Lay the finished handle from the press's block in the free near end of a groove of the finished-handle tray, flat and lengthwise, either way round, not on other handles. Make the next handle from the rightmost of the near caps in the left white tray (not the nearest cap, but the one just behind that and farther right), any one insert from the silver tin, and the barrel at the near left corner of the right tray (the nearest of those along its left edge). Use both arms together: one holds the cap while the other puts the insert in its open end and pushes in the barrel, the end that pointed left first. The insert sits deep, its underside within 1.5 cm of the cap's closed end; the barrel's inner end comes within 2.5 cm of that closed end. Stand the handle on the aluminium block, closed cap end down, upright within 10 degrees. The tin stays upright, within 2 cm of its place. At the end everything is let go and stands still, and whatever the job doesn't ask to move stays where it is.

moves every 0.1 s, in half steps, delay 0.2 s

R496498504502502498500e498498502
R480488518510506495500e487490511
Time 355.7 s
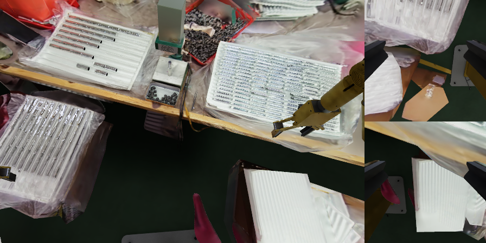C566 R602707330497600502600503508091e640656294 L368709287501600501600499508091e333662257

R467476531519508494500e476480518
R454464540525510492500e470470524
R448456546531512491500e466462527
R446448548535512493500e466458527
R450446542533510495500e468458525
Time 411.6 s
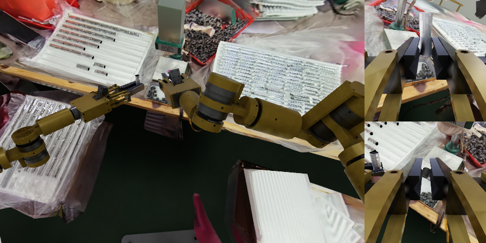C566 R496679370476565572595500532009e585630305 L473695370573529562568461438016e351666267

hold
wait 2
R500500500511472467500 L506498503506492503490
R500500500522442434500 L512496505512486505490
R502494502526436428500 L520496500512486503490
R504494504526438428500 L524498496512486505490
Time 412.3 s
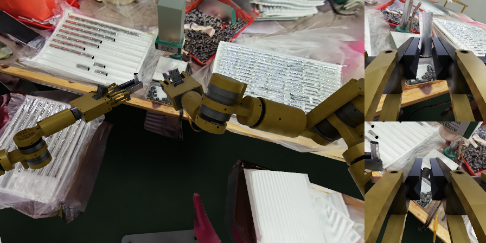C566 R497678370475564572586481546009e587627306 L472695372569528567572465440015e353669266

R502494504526438428500 L524498496510486505490
R500494502526438430500 L524496496512486503490
R502494502526438428500 L524496498512486503490
R502494502526438428500 L522500498512486505490
R500494502526436428500 L522496498512486505490
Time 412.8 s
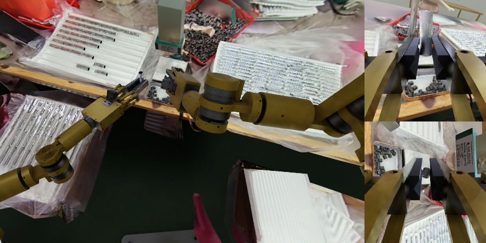C566 R497678370476564573512428568009e588615306 L476693373557522579582477447015e366681260

R500496504524440432500 L522498498510486503490
R500496502513468461500 L516500497506492503490
R500496502513470465500 L514502497506494503490
R498498500518454449500 L512496503510490503490
R502496502516462455500 L514500499508492503490
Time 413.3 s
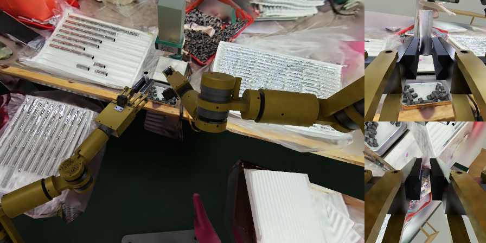C566 R497677370476564573440431541009e587607304 L480692374547516587588485455015e379688254

R502496502514466459500 L514500499506492503490
R500498500513464461500 L510498501506492503490
R500498500513466463500 L512496499506494503490
R502498502513472469500 L510498501506494503490
R498498500510476473500 L510498501506494503490
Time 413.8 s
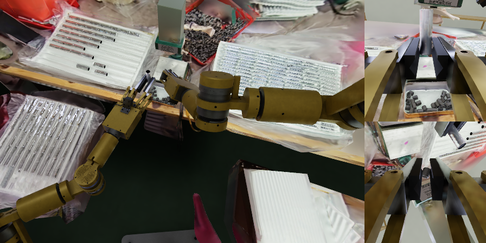C566 R497677370476564572408461504009e587602303 L481691375538511592592491462015e387690252

R500500500510478473500 L508500499504494502490
R500498500510478475500 L508500499504494502490
R500500500508480477500 L508498501504496502490
R500498502506482478500 L508498501504496502490
R500498500506482480500 L506498501
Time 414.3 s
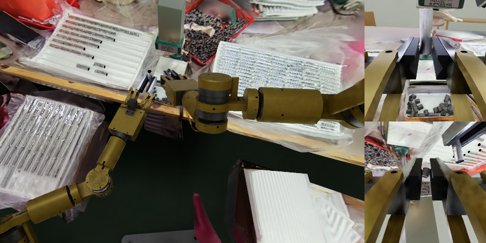C566 R497677370476564573403487479009e586599302 L483691375533508594595495468015e393690251

R500498500505488488500 L506498499502498500490
R500500500505488486500 L504498500504496500490
R500500500508484481500 L506498501504496502490
R500500500508482481500 L508498501504496502490
R500500500508482479500 L506498501
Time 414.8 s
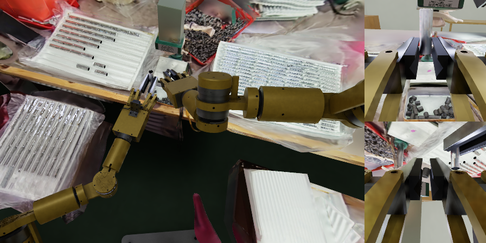C566 R497677370476564573407505464009e586597302 L483691375529506596596497471015e397690251

R502498502508484479500 L506498501504496502490
R498500500506482478500 L506496501504494502490
R498500500506482480500 L508498501504496502490e513488511
R500498500505490490500 L506498501e503490512
L504496500
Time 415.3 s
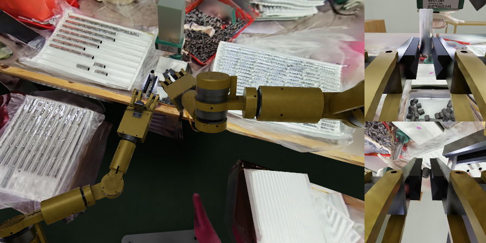C566 R497677370476564573418526449009e585595301 L485691376525503597597499475015e401689251

hold
hold
hold
R485498507e486504497
R456492516e462516493
R436492519e445524489
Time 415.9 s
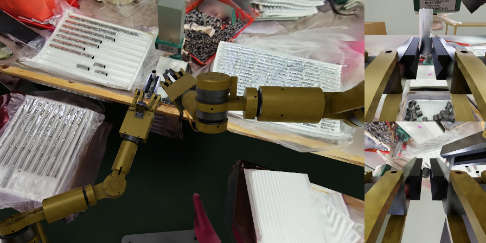C566 R497677371476564573420529448009e584595300 L486690375525502597597500475015e401688253

R445500509e451522488
R476504500e476512494
R492502497
hold
hold
